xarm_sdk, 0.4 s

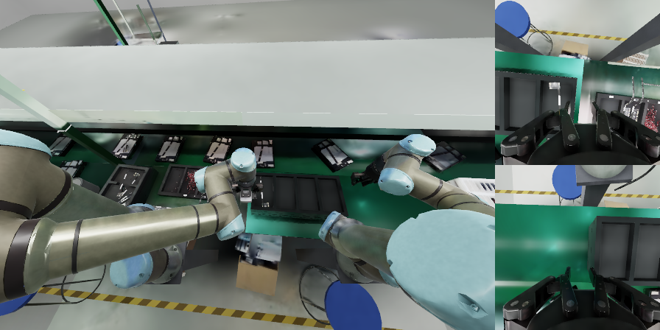R 317 -499 209, 0 0 -100, 8 100 0, 45. L 282 35 217, 0 0 -100, 1 100 0, 49. Camera 43 9 916, 49 4 -87, -1 -100 -5
right.set_servo_cartesian([317.2, -498.5, 209.4, 179.9, 0.2, 175.3])
right.set_gripper_position(432)
left.set_servo_cartesian([282.3, 35.5, 217.4, -179.9, 0.0, 179.5])
left.set_gripper_position(471)

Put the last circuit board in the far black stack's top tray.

right.set_servo_cartesian([319.7, -540.4, 208.7, 179.9, 0.2, 175.3])
right.set_gripper_position(430)
left.set_servo_cartesian([270.1, -34.9, 205.0, -179.9, 0.0, 180.6])
left.set_gripper_position(473)
